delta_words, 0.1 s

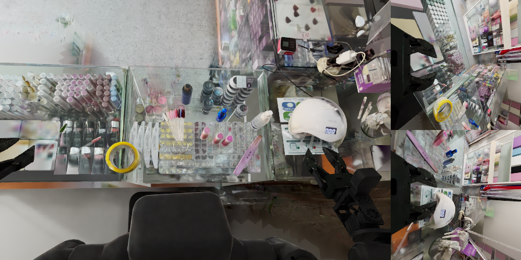R 458 728 135, -4 54 84, 100 -5 8, 49. L -443 729 138, 26 72 65, 92 1 -39, 51. Camera 860, 8 96 26, 100 -9 0

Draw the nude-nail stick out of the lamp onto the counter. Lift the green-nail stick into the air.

R left 3 down 55 away 2 tipaway 2 cw 17 tipleft 2 close 27 L right 13 down 44 away 29 tipnear 11 cw 4 tipleft 6 close 29
